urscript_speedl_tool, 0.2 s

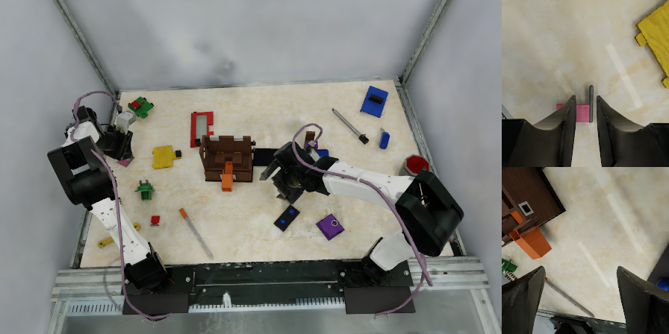R 30 870 449, -30 84 46, 65 53 -54, 75. L -469 930 614, 27 84 47, 88 -2 -47, 19. Camera 963, -3 86 51, 100 4 0

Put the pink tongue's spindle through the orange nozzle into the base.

speedl(in_tool([0.000, 0.000, 0.000, 0.00, 0.00, 0.00]), a=5) # right
rq_move(45) # right
speedl(in_tool([-0.002, 0.001, 0.002, 0.00, 0.00, 0.00]), a=5) # left
rq_move(203) # left
